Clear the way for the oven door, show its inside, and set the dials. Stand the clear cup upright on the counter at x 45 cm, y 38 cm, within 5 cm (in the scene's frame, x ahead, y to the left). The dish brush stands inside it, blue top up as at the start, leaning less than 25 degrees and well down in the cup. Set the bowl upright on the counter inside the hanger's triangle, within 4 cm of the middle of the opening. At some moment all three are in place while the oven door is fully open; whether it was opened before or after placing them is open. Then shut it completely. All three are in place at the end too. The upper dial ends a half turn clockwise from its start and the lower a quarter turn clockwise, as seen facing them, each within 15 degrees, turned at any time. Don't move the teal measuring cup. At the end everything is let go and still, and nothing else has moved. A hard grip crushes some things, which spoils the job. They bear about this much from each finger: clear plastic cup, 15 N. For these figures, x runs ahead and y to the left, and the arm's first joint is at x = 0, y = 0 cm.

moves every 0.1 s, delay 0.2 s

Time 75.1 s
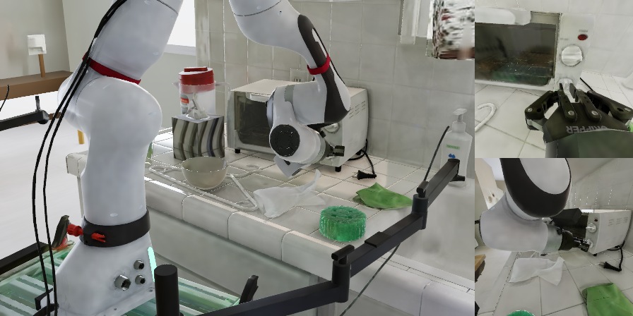C518 R562611602541535584591495458022e487490509

R500501501500500500490
R500501501500500500492
R500501500500500500492
R500501501510507517492
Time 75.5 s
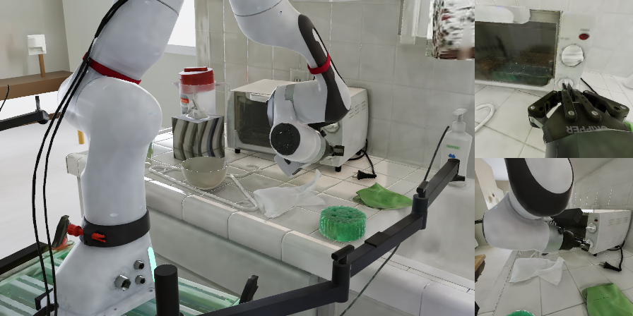C518 R562612603541536584590495458009e487490509

R500501501520514534492
R500501501528519548492
R500501501533522554492
R500501501535522557492
R499500501536522558492
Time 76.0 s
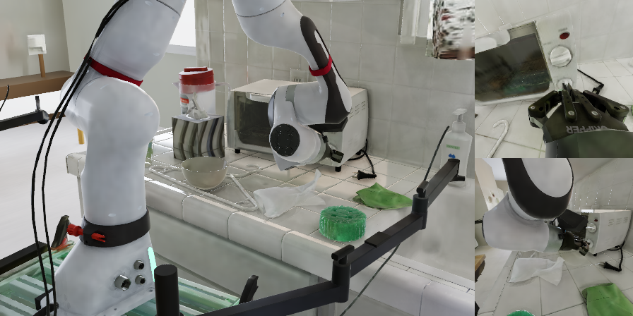C518 R562612603542535584580530448008e489491508

R499500501536522558491
R499500501536521557491
R499500502533518551490
R499499502530515545490
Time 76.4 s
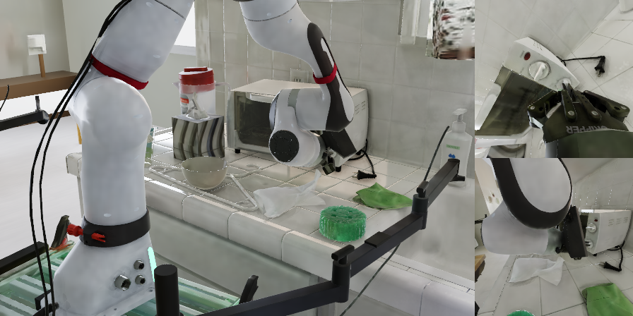C518 R562612603542532585542576451010e493492504

R499499502521510530490
R499499502513506518490
R499499502508502509490
R499499502506501505490
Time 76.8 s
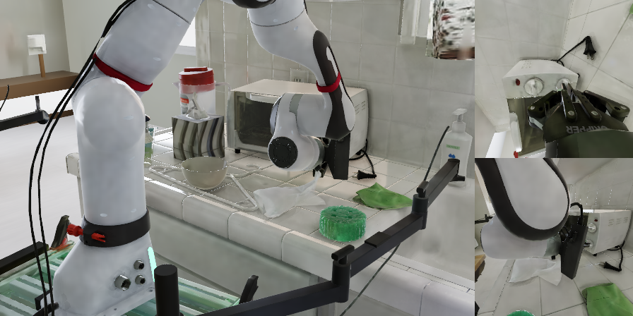C518 R562612603543528586492596472010e497493500

R499499502505500503514
R499499502504500502514
R499499502504500501514
R500497502504500501506
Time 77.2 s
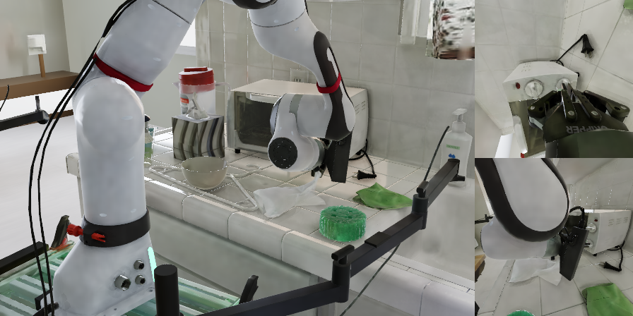C518 R562612603543528586487596475014e497493500

R500494502503500500500
R500494502
R500494502
R500494502
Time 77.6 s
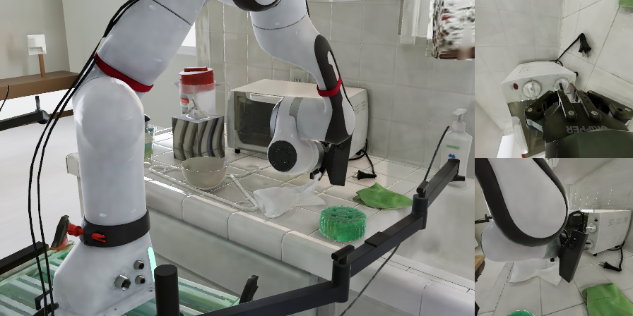C518 R562613602543528586486596476024e498494500

R500494502
R500494502
R500494502
R500494502
R500494502
R500494502
R500494502
R494490490
R487485478
R480471465502499499516
R473458453500499500516
R468443447499499500533
R464432445499498499523
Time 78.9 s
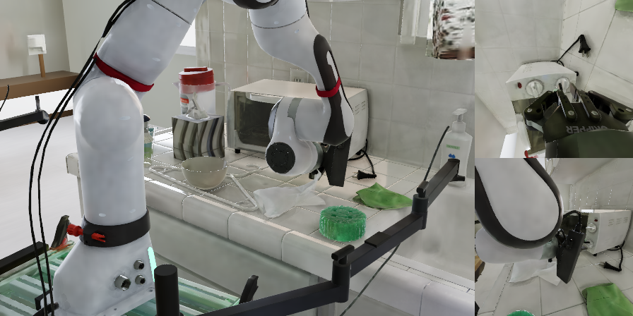C518 R561611599544525586485597479032e496492498

R467445457499498499520
R473463468498498499513
R479482478498498499505
R484494484
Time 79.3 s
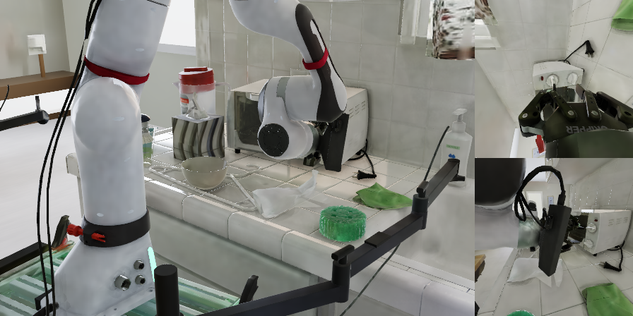C518 R556596589544524586486597480058e484480492

R488499487
R491499489
R494496491
R496494494
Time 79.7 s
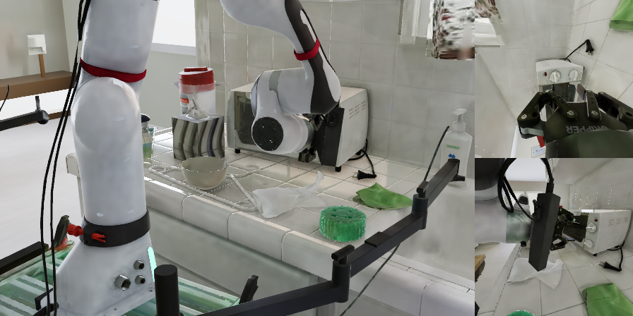C518 R553594587543525587486597479060e479477490

R498494497
R499496499
hold
hold
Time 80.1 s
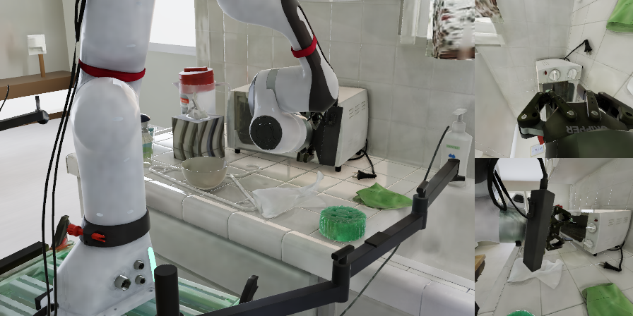C518 R552593584543526587487597478060e476476489

R501502501
R501502501
R501502501
R501502501
R501502501
R501502501
R501502501
R501502501
R501502501
R501502501
R501502501
R501501501
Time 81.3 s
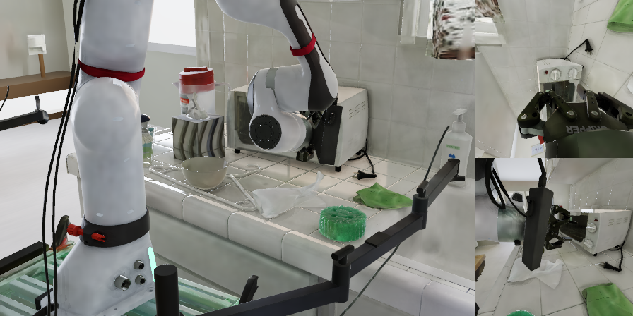C518 R551592584543526587487597478060e476476489

R502500501
R502500501
R502500501
hold
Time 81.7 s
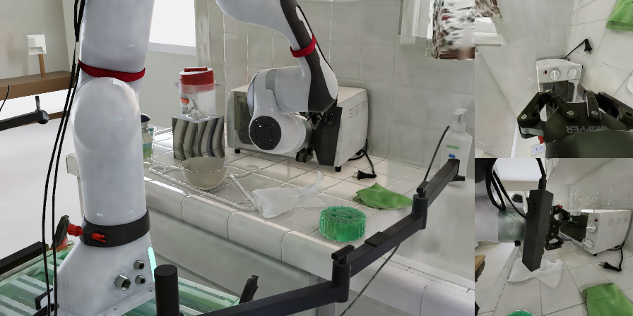C518 R551593584542526587486597478060e476476489

hold
hold
hold
hold
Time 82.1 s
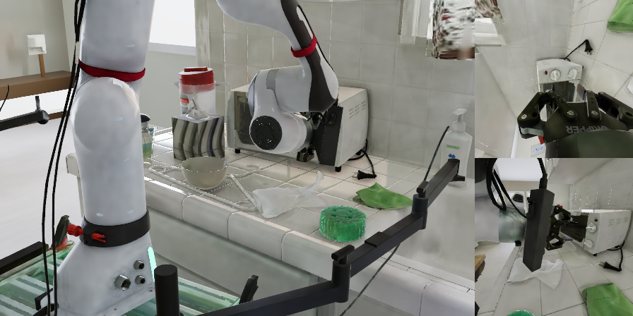C518 R552593584543525587486597478060e476476489

done
